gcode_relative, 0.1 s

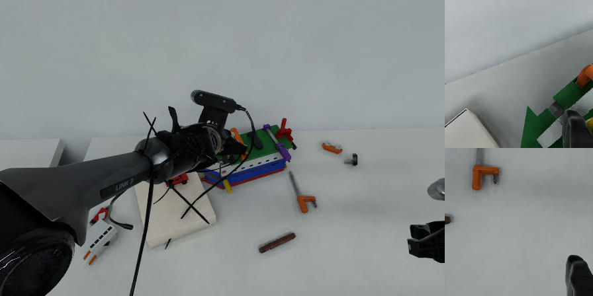R 234 -272 174, 61 4 -79, 8 -100 1, 18. L 482 53 148, 76 -13 -63, -30 -94 -17, 13. Camera 37 36 585, 68 1 -73, -1 -100 -3

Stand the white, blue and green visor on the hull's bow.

T1 G91 G1 X0.0 Y0.0 Z0.0 A0.0 B0.0 C0.0 S16.9
T2 G91 G1 X-0.6 Y-0.1 Z-0.2 A-0.2 B0.0 C-0.2 S0.0
